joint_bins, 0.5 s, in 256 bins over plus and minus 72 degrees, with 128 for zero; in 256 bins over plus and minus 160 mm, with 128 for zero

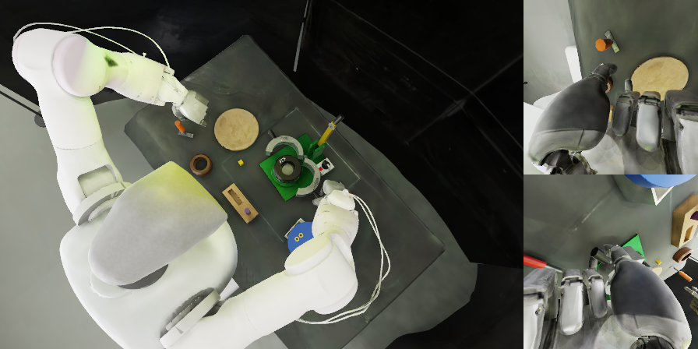R joints 119 -10 -80 82 -36 -11 8, 480 -152 57, -25 5 -97, -96 -10 25, 22, tips -48 -80 197, -44 -108 196, -27 -77 97, -7 -79 92, 11 -87 82. L joints 154 -26 -112 116 -99 -32 13, 315 352 148, -2 32 -95, 68 -69 -25, 31, tips -48 73 196, -49 113 195, -27 78 99, -5 79 94, 13 85 84. Camera 222 -158 1119, 14 19 -97, 75 -66 -2

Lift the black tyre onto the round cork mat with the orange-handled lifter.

128 128 128 128 128 128 128 65 128 128 128 128 128 128 128 128 128 128 128 128 128 128 128 137 111 99 125 90 93 112 89 128 128 128 128 129 128 128 128 128 128 128 128 128 128 128
